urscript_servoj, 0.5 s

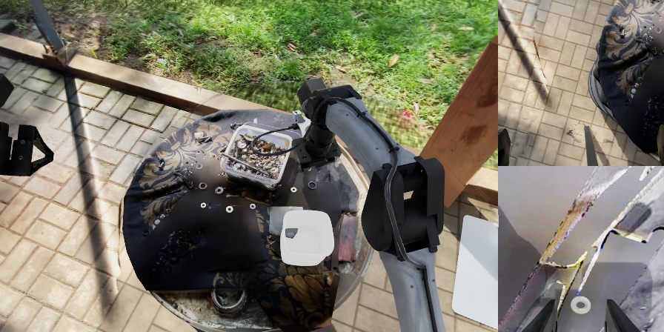R joints 19 147 134 -72 0 0, 486 -143 17, 7 3 -100, 33 -95 0, 32. L joints 12 76 98 -83 6 10, 275 351 306, 49 0 -87, 0 -100 0, 98. Camera 19 -24 696, 55 4 -83, 8 -100 0
servoj([0.3257, 2.5688, 2.3317, -1.2534, -0.0045, -0.0026]) # right
rq_move(171) # right
servoj([0.2074, 1.3271, 1.7141, -1.4566, 0.0989, 0.1783]) # left
rq_move(0) # left

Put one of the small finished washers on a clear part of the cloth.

servoj([0.3254, 2.5835, 2.3199, -1.2471, -0.0032, -0.0025]) # right
